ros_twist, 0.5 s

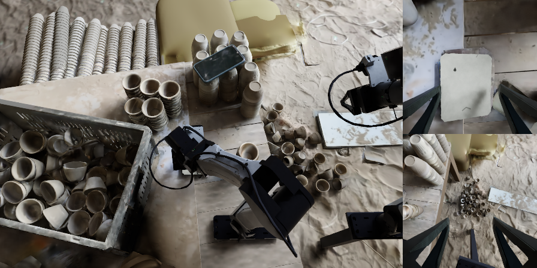R 300 -89 240, 48 15 -87, 31 -95 1, 77. L 223 363 27, 43 3 -90, 9 -100 1, 98. Camera -140 333 914, 45 1 -89, -1 -100 -2

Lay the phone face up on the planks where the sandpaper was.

right_twist: {linear: {x: 0.000, y: 0.000, z: 0.000}, angular: {x: 0.00, y: 0.00, z: 0.00}}
right_gripper: {position: 0.078}
left_twist: {linear: {x: 0.056, y: -0.021, z: 0.149}, angular: {x: 0.04, y: -0.07, z: -0.45}}
left_gripper: {position: 0.098}
